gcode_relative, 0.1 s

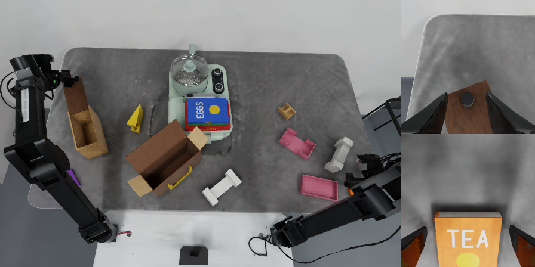R 193 -641 13, 0 0 -100, 4 -100 0, 81. L 541 507 178, 71 4 -70, 5 -100 0, 36. Camera 4 11 941, 39 -3 -92, 2 -100 4

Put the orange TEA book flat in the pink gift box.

T1 G91 G1 X0.0 Y0.0 Z0.0 A0.0 B0.0 C0.0 S75.7
T2 G91 G1 X0.0 Y0.0 Z0.0 A0.0 B0.0 C0.0 S36.3
